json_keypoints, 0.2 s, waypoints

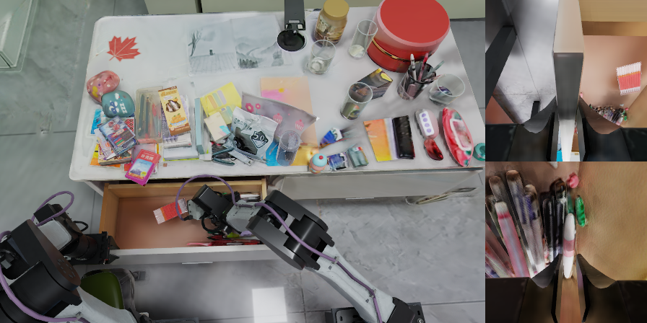R 373 60 300, 50 8 -86, 86 5 51, 15. L 212 395 395, 0 -1 -100, 100 -3 0, 17. Camera 56 51 1362, 39 -2 -92, -6 -100 0
{"right": {"points": [312.4, 50.3, 403.0, 357.7, 59.0, 290.8, 387.9, 60.6, 308.6]}, "left": {"points": [211.7, 395.8, 514.7, 230.5, 394.3, 394.8, 193.6, 395.3, 394.6]}}

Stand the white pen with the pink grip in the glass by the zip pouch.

{"right": {"points": [317.3, 49.6, 400.3, 362.2, 58.3, 287.9, 392.1, 60.4, 305.5]}, "left": {"points": [210.2, 396.2, 515.6, 219.8, 394.6, 395.6, 199.8, 395.2, 395.6]}}
